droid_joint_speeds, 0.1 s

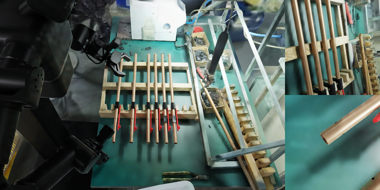R joints 4 -69 52 -129 -42 47 -9, 184 -217 19, 20 28 -94, 82 -57 0, 12. L joints 57 10 2 -143 4 28 -2, 262 222 146, 82 -12 -56, -16 -99 -1, 107. Camera 384 -610 1039, -4 60 -80, 100 6 0

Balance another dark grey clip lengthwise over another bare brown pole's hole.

[-0.05, -0.29, -0.15, -0.43, -0.27, 0.17, -0.06, 0.93, 0.00, 0.00, 0.00, 0.00, 0.00, 0.00, 0.00, 0.00]
